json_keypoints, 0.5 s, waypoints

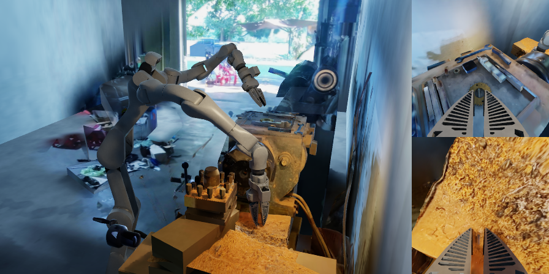R 573 -455 -12, 7 -5 -100, -96 -28 -5, 24. L 598 137 381, 48 -53 -70, -73 -68 2, 21. Base. Camera 454 -1864 905, -8 94 -34, 100 9 0
{"right": {"points": [564.2, -448.8, 107.3, 593.5, -448.8, -11.1, 551.7, -461.2, -13.4]}, "left": {"points": [540.7, 200.9, 464.3, 583.5, 123.2, 380.9, 613.3, 151.0, 380.3]}, "base": [0.0, 0.0, 0.000]}

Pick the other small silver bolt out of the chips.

{"right": {"points": [563.4, -449.1, 102.3, 592.7, -449.1, -16.1, 550.1, -461.7, -18.3]}, "left": {"points": [540.7, 200.9, 464.3, 583.1, 122.9, 380.9, 613.5, 151.1, 380.3]}, "base": [-0.2, 0.0, 0.000]}
